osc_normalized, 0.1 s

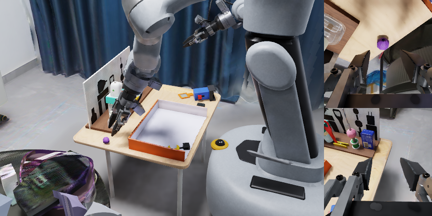R 387 -310 210, 80 25 -55, 30 -95 0, 46. L 491 226 57, 39 26 -88, -65 76 -6, 50. Camera -54 1102 756, 32 -80 -51, -93 -36 -1

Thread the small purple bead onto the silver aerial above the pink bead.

[0.000, 0.000, 0.000, 0.000, 0.000, 0.000, 0.03, 0.010, -0.002, -0.016, 0.027, 0.001, -0.031, -0.02]
